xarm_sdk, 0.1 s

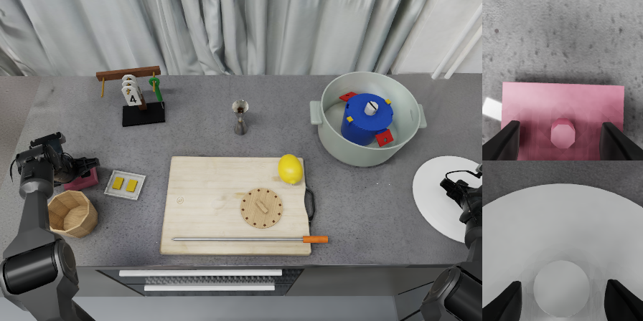R 358 -587 47, 56 -46 -69, -64 -77 -1, 56. L 419 456 41, 32 12 -94, 35 -94 0, 50. Camera 3 -2 870, 48 1 -87, 0 -100 -1
right.set_servo_cartesian([358.4, -587.4, 47.4, -179.0, -46.4, -40.6])
right.set_gripper_position(479)
left.set_servo_cartesian([418.8, 455.6, 41.0, 180.0, -20.1, 20.8])
left.set_gripper_position(427)

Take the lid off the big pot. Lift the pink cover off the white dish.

right.set_servo_cartesian([356.6, -579.3, 54.2, -179.5, -45.5, -39.6])
right.set_gripper_position(481)
left.set_servo_cartesian([423.4, 452.8, 56.7, 179.8, -22.1, 20.4])
left.set_gripper_position(425)
